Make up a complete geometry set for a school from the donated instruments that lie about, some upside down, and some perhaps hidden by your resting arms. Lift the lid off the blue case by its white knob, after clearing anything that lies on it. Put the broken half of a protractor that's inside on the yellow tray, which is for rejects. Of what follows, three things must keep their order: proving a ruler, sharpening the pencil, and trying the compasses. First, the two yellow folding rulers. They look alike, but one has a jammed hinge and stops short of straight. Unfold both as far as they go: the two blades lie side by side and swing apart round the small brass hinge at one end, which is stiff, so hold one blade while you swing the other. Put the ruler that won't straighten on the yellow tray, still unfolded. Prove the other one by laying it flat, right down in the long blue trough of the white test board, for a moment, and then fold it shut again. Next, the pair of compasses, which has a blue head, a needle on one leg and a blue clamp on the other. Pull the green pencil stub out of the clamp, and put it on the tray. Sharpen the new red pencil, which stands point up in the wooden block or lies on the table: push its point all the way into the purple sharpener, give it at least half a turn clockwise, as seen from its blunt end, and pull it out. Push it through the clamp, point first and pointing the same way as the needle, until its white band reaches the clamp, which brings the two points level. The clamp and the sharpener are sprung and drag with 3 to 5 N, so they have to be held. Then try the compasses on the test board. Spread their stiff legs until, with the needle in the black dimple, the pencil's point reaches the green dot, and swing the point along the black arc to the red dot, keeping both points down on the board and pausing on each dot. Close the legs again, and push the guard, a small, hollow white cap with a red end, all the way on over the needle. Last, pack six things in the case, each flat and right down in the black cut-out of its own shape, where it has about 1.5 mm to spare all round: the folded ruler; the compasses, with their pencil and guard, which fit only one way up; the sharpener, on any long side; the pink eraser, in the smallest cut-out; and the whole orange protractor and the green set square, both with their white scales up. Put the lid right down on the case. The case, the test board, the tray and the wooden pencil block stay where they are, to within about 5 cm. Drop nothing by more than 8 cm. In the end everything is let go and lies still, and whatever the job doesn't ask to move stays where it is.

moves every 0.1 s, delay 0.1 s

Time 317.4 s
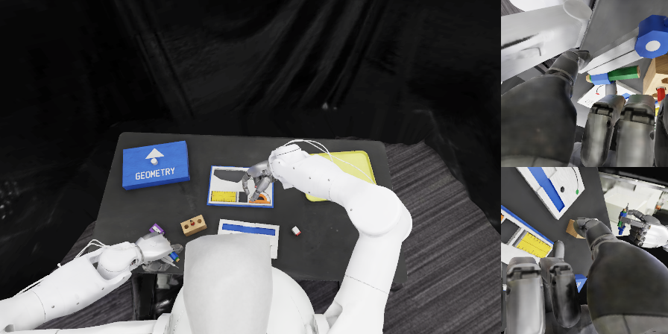C564 R500747339473576441533449420028e572662296 L432759289511599493549501587037e367659233

R496492492490512501500
R498495495493507500500
R498495495494507500500
R497493492491511501500
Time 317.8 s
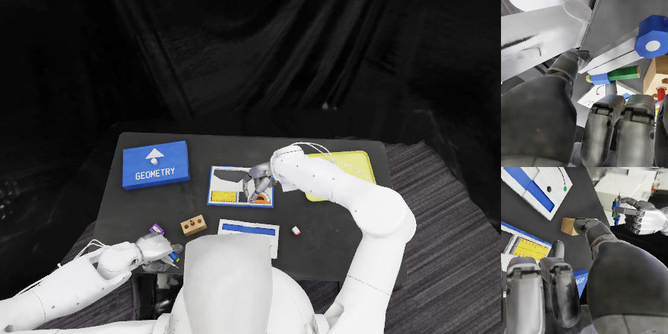C564 R499744336464568436523440423028e574662296 L432760289511599493549501587037e367659233

R498495495494508501500
R498496495494507500500
R497494494492509500500 Le499504495
R498494495493508501500 Le499504495
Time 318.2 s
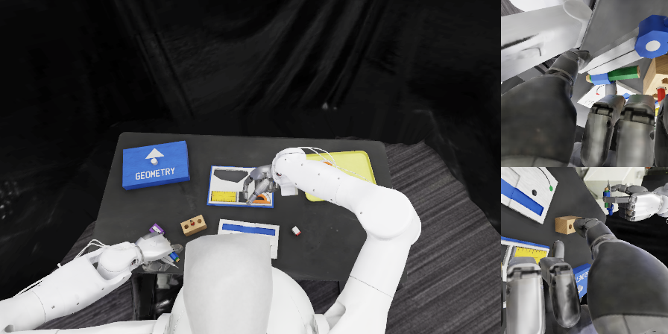C564 R498742333455561434513432428028e577661294 L432760289511599493549501587037e367659233

R498495495494508501500
R498495495494508500500
R498496495494507500500
R499497496495506501500
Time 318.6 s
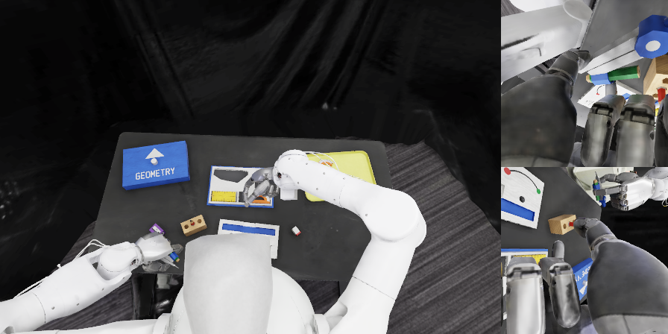C564 R496739331447553434505425434028e579660293 L432760289511599493549501587037e367660232

R499497497496505501500
R499497497496505500500
R499497497496505500500
R499497497497504500500
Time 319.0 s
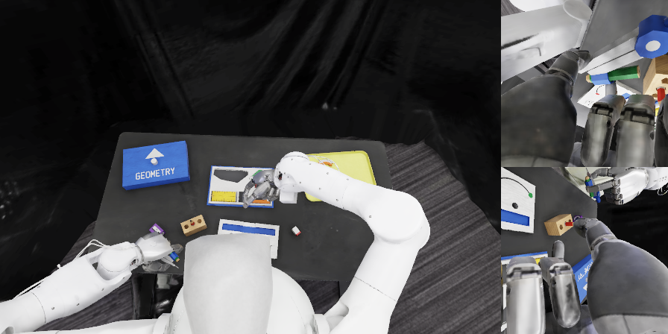C564 R496738329441548435501420440028e580659292 L432760289511599493549501587037e367660232

R499497497497504500500
R499498498497504500500
R500499499498502500500
R500499498498502500500e496492500
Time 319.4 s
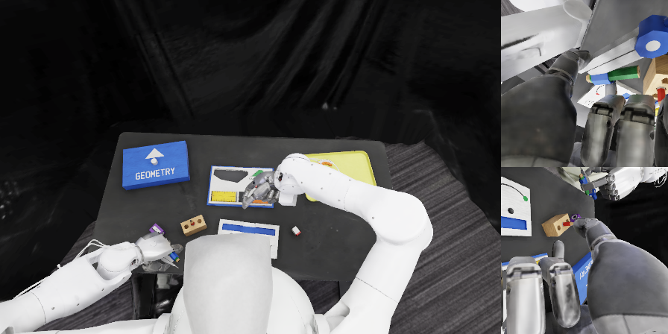C564 R495736328437545437498418443028e581659291 L432760289511599493549501587037e367660232

R499498498497503500500e496490500
R499498498498503500500
R500499498498503500500
R499498498497503500500
